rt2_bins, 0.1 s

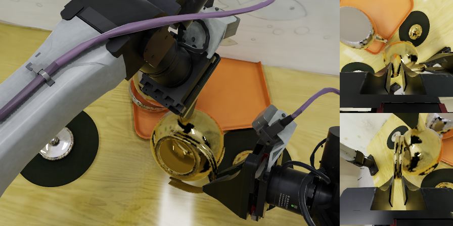R 203 -83 157, 30 89 -34, 72 -45 -54, 19. L 314 -23 196, 16 -39 -91, -58 -78 23, 24. Camera 100 -23 699, 37 4 -93, 10 -100 0

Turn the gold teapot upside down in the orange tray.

0 134 125 126 121 116 132 255 130 127 129 124 121 128 255
